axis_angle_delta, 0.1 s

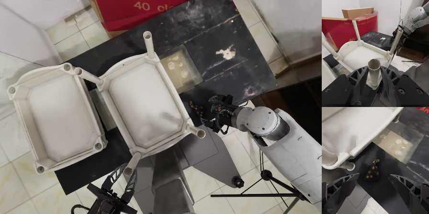R 184 -267 79, 36 32 -88, 66 -75 -1, 78. L 138 75 260, 46 -67 -58, -82 -57 0, 26. Camera 251 -82 767, 4 -2 -100, -42 -91 0

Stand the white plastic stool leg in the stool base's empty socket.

right position: 0.0 0.0 0.0; rotation: -0.27 0.91 -0.30 0.1; gripper: 7.9
left position: 0.0 0.0 -0.7; rotation: 0.80 0.48 0.35 0.1; gripper: 0.0
